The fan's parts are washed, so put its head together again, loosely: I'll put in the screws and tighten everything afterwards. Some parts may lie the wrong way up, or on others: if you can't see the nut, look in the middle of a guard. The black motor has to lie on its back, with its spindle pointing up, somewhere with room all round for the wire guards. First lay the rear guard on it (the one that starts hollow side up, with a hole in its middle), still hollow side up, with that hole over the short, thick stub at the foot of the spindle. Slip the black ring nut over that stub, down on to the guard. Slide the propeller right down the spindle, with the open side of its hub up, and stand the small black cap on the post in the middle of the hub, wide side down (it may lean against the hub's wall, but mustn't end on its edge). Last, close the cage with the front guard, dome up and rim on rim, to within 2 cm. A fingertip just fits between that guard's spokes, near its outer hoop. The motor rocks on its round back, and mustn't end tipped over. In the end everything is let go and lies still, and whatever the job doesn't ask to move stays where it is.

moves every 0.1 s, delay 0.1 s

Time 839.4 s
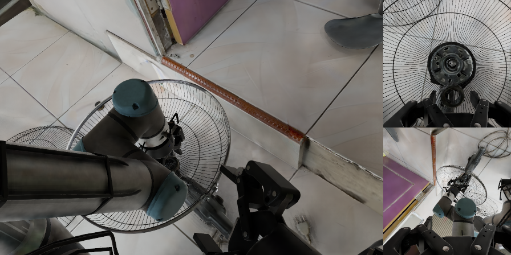C556 R486598285449548571453554430087 L446688342495600504555499584074

hold
hold
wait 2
L499500500499500500460
L499500500500500500460
L499501500500500500460
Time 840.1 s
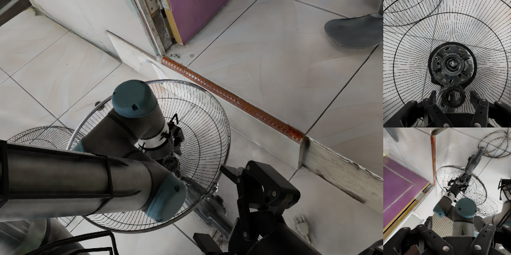C556 R486598285449548571453554430087 L446688342494600504555499584074

hold
L499492501499500498460
L498483502497500497460
L495469504495500494460
L494456507494500492460
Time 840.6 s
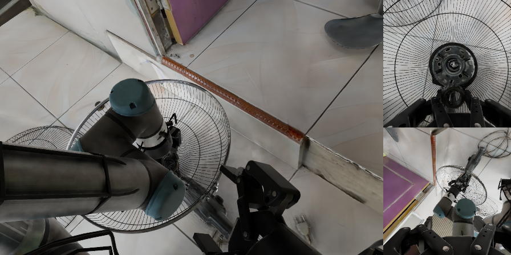C556 R486598285449548571453554430087 L445687342496600503555500584052

L488452511493500491490
L482452514493500491490
L481459514494500492490
L481467514495500493490
L486478510497500495490
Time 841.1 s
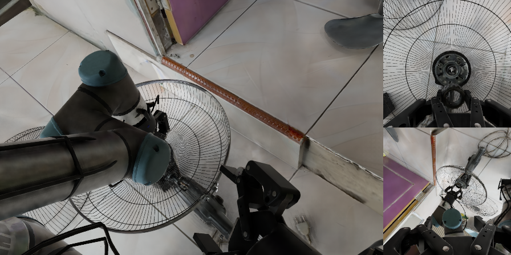C556 R486598285449548571453554430087 L441674345504600496555501584052

L491486507498500497490
L495492504
L497496502
L499497502
L500498501
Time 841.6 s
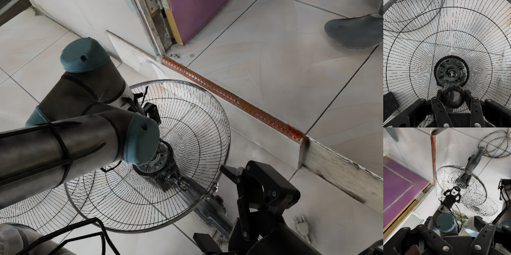C556 R486598285449548571453554430087 L438670346508600494555501584052

hold
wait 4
L494503504
L488506509
L482512513
L477516517
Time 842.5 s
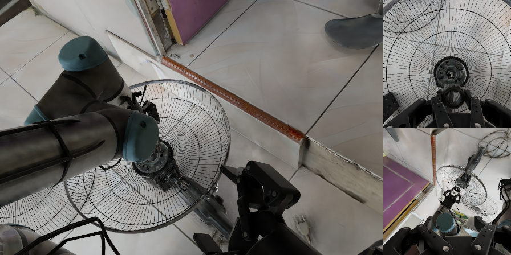C556 R486598285449548571453554430087 L437670347508600494555501584052

L480524514
L485530511
L490535507
L494538503
L496534501
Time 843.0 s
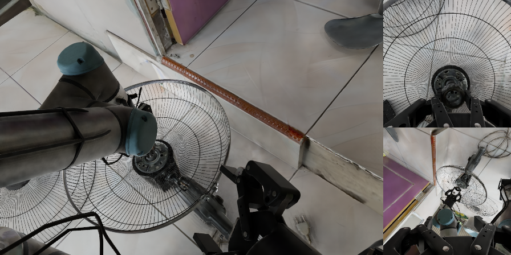C556 R486598285449548571453554430087 L433677351508600494555500584052

L497529500
L498523499
L498519499
L499513499
L499509499
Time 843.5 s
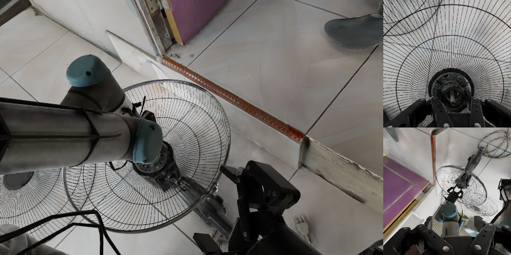C556 R486598285449548571453554430087 L432685351508600494555500584052

L499506499
L499503499
L499502499
L499502499
L499502499
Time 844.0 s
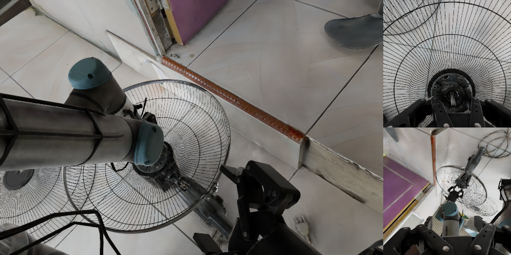C556 R486598285449548571453554430087 L432686351508600494555500584052

hold
hold
hold
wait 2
R504502507499504502500 L500499500500500500518
R508503515498508504500 L500499500500500500518
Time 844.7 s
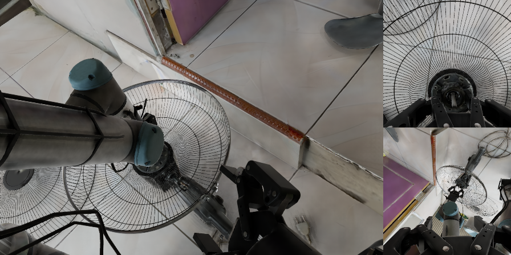C556 R486598285449548571453554430087 L432687351508600494555501584052

R520508536495521509500 L500491500500500500518
R532513556493532513500 L500483500500500500518
R542517574490542517500 L500463501500500500514
R550520586489549520500 L500445501
R554520593489554522500 L496435506500499499500
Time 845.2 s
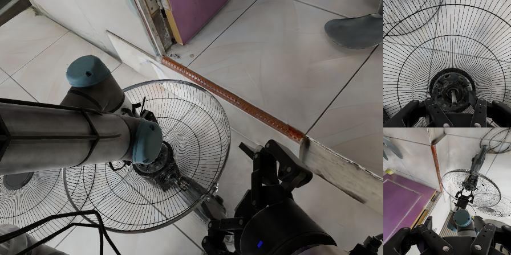C556 R492601297462549579433544440087 L432683351508600494555501584069

R557521596489556523500 L492431510
R558522598489557524500 L480442525500496496500
R559523598488558524500 L470455538499494495500
R559523598488558524500 L456471555499492493493
R560523598488558524500 L446485568498490491493
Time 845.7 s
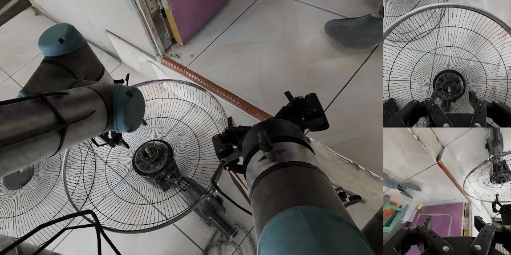C556 R507607326497555583403519484087 L428666356510599494552500585069

R560523598488558523500 L438497576498489490489
R559524597488558523500 L434505580498488489489
R559524597488558523500 L431513581497488489493
R559524597488558523500 L429519580497488489494
R558524596487558523500 L429527578497488490495
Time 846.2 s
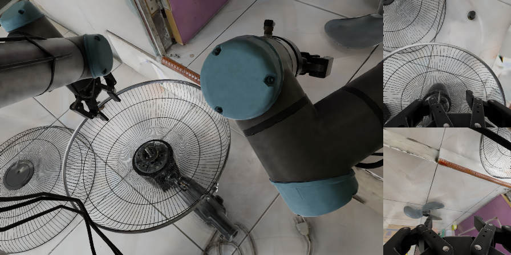C556 R523614357529569566409498542087 L409664377521598494542497591058

R558524596487558523500 L428532575496488490500
R558524595487559523500 L428539573496488490500
R558524595487559523500 L428544571496488490500
R557524595487559523500 L428548569495488490500
R557524595488558523500 L429550568495488490500
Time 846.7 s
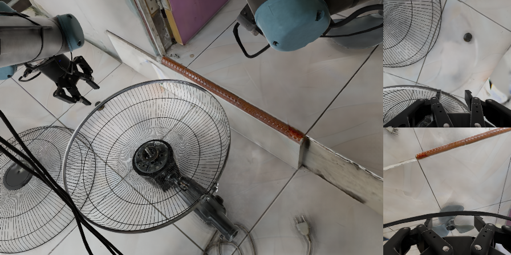C556 R538621386540585533451490587087 L387674399531595494530496595054

R559525591488556522500 L429551567495488490500
R561526587489553521500 L430552566495488490500
R567529579491547517500 L436547560496489491495
R572531572492542515500 L442543555496491492495
R579534562495534510500 L455534542497493493494
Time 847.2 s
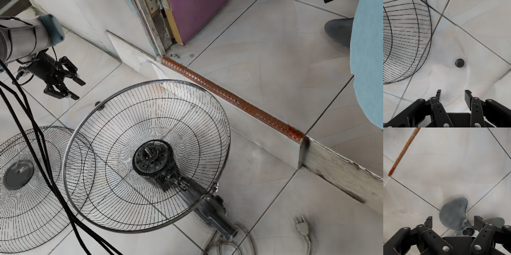C556 R554628415530595501506497600087 L365688418542591494518498598054

R585537554496528507500 L466526532497495495490
R592540544498520503500 L478517520498496497500
R596542537500515500500 L487511512499498498500
R592540530501511498500 L493506506
R586537525501508498500 L497503503
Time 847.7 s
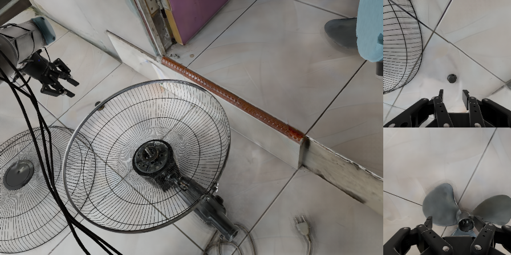C556 R579639432522597490533502594087 L355696427546588494513500599044

R569529519501505498500 L499502502
R553523514501504498500
R535515509
R521509505
R512505503
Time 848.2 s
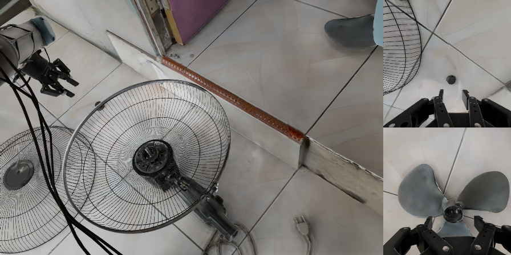C556 R597647438523597490539500592087 L354696428547588494513500599043

R506503501
R503502501
R502502500
R502501500
hold
hold
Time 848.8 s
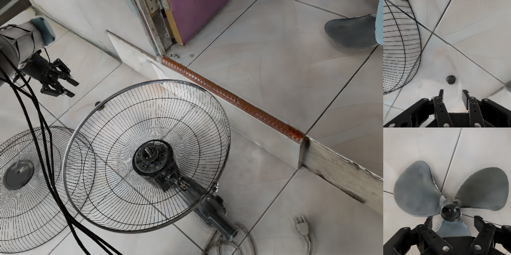C556 R600648438524597490540500592087 L354696428547588494513500599043

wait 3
R502508499
R505516498
R510531496
R514544493
R515548493
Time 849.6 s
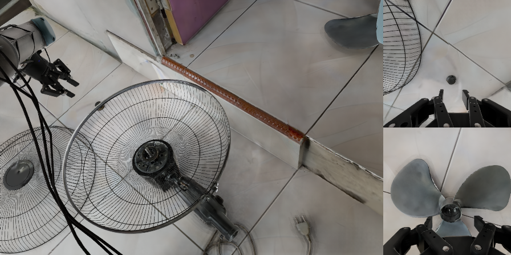C556 R601652438524597490540500592087 L355696428547588494513500599043

R514549493
R512543494
R509536495
R506525496
R504516497
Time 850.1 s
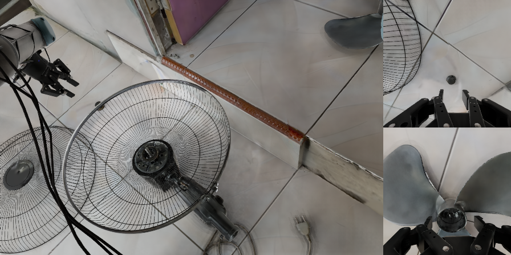C556 R605665437524597490540500592087 L355696428547588494513500599043

R502509498
R501505499
R500503499
hold
hold
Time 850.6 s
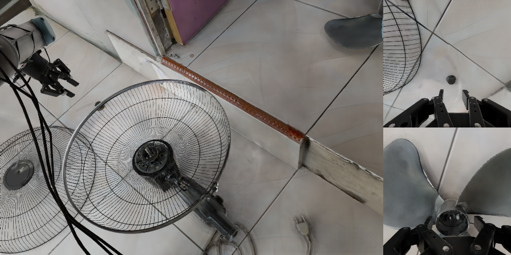C556 R606668436524597490540500592087 L354696428547588494513500599043

hold
hold
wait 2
R500499501501500500460
R500499501501500500460
R500499501501500500460
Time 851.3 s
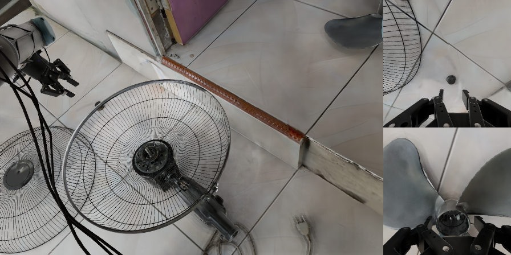C556 R606668436524597490540500592087 L354696428547588494513500599043

hold
R498490500501500500460
R495483500500500500460
R491466501500500500460
R486452501500500500460
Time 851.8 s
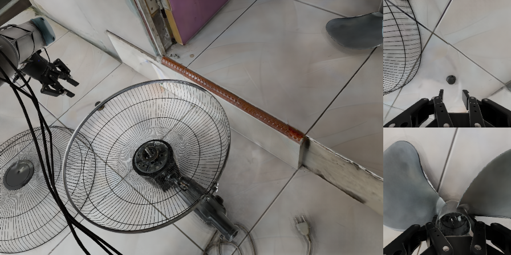C556 R606667436524597490540499592066 L354696428547588494513500599043

R474448498500498500490
R465449494500496500490
R447461485500493500490
R432473477500490500490
R419485470499487500490
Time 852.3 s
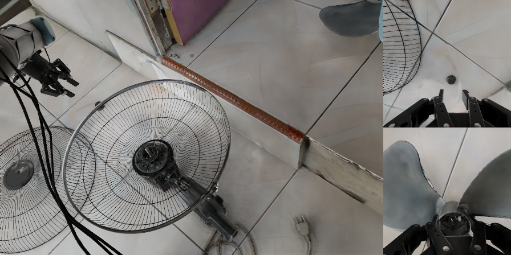C556 R597654434524597491537499593066 L355696428547588494513500599043

R411493466499485501490
R406497463499484501490
R404499462499484501490
R403500461499484501490
R403501461499484500490
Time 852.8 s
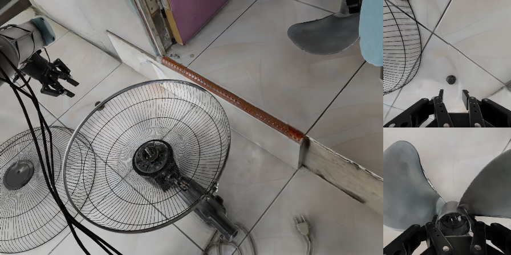C556 R572651424524597494523501597066 L354696428547588494513500599043

R403501461499483500490
R403501461499483500490
R403501461499483500490
R403500461499483500490
R403500460500483501490
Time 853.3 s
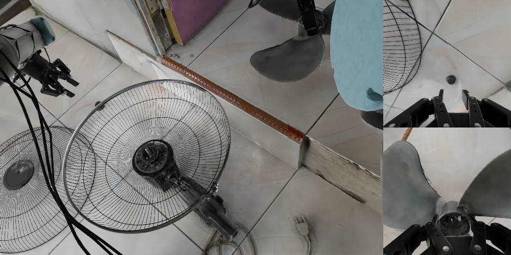C556 R543652411525597497506502600066 L355696428547588494513500599043

R403500459500483501490
R403499458500482501490
R403499458500481500490
R404498457500481500490
R404498456500480500490
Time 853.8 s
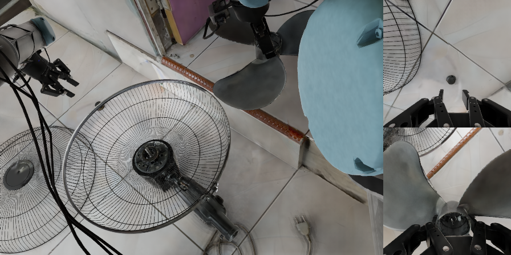C556 R515652398525597501488502599066 L355696428547588494513500599043

R404497455500480500490
R405496454501479500490
R405496454501479499490
R405496453501478499490
R406495453501478499490
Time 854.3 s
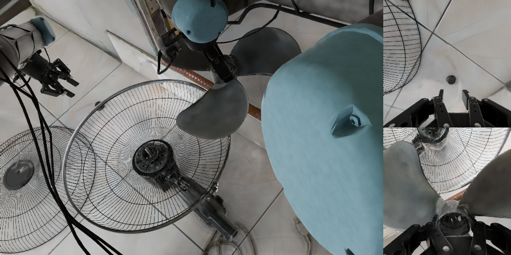C556 R487651383524597506468502595066 L355696428547588494513500599043

R405496453501478499490
R406498452501478499490
R406498452501478499490
R410500454501479499490
R413503456500480499490
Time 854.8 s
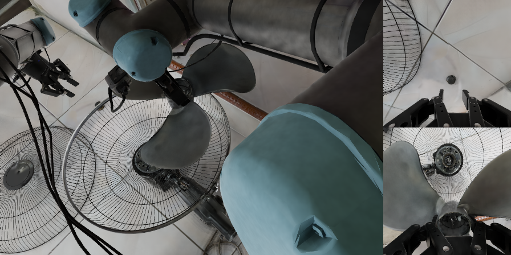C556 R460650368522597513447501585066 L355696428547588494513500599043

R432515465500484500490
R449527474500488500490
R468531483500492500490
R481532491500495500490
R490524495
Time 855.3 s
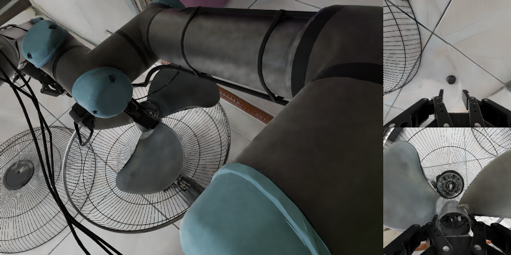C556 R441654358520597517435500576066 L355696428547588494513500599043

R495517497
R497510498
R498506498
R499504499
hold
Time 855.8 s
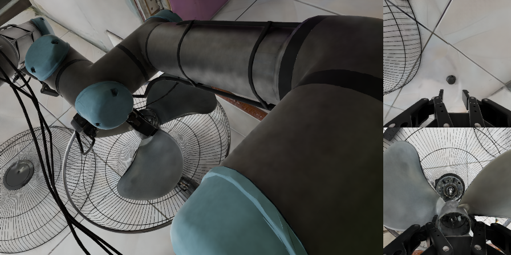C556 R439659357520597517433500574066 L355696428547588494513500599043

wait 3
R501498500
R501498500
R500498500
R500498500
R500498501
R500498501
R500498501
hold
hold
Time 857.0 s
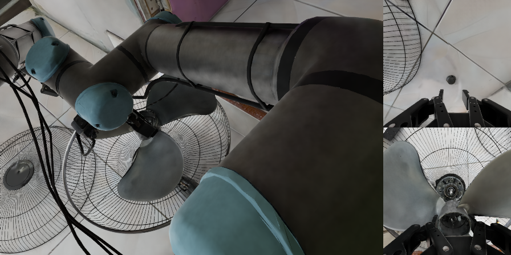C556 R439660357520597517433501574066 L355696428547588494513500599043

hold
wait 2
R497503495504500502490
R494505490508501504490
R491509482513501507490
R487512475517501509490
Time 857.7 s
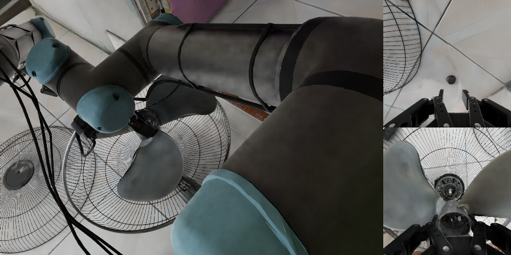C556 R439660356518596520433497575066 L355696428547588494513500599043

R487514474518500509490
R487516474518500509490
R491516480513500507490
R494516486508500505490
R497512491504500503490
